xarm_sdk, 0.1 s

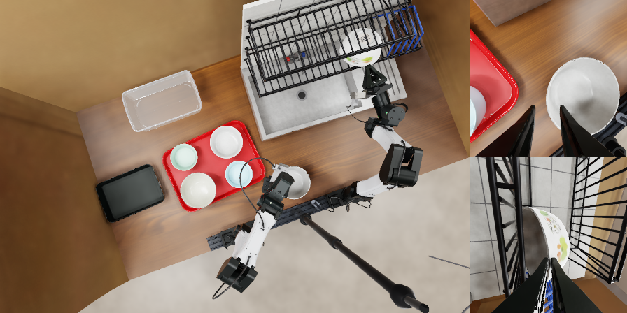R 455 -388 289, 94 16 30, -30 0 95, 7. L 172 36 108, 25 -34 -91, -56 -81 16, 31. Camera 267 185 1306, 5 -1 -100, -34 -94 -1
right.set_servo_cartesian([455.4, -388.4, 288.6, 72.8, 2.8, 98.6])
right.set_gripper_position(61)
left.set_servo_cartesian([172.2, 35.8, 108.2, 170.1, -23.1, -30.6])
left.set_gripper_position(279)

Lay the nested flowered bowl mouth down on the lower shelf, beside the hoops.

right.set_servo_cartesian([456.2, -389.7, 289.7, 72.7, 3.1, 98.1])
right.set_gripper_position(51)
left.set_servo_cartesian([172.2, 35.7, 108.3, 170.1, -23.1, -30.7])
left.set_gripper_position(281)
